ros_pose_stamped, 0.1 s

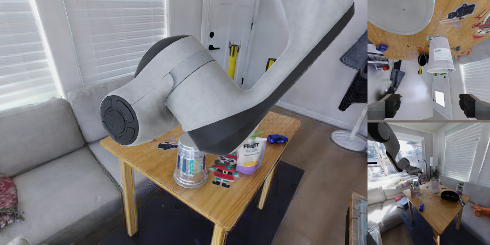R 596 184 205, 21 -93 -30, 98 22 1, 76. Camera 332 592 431, 49 -71 -52, -82 -57 1
pose: {position: {x: 0.5965, y: 0.1836, z: 0.2047}, orientation: {x: 0.507, y: 0.626, z: -0.367, w: 0.465}}
gripper: {position: 0.0763}

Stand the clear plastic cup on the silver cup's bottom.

pose: {position: {x: 0.5990, y: 0.1152, z: 0.2114}, orientation: {x: 0.590, y: 0.707, z: -0.227, w: 0.317}}
gripper: {position: 0.0780}
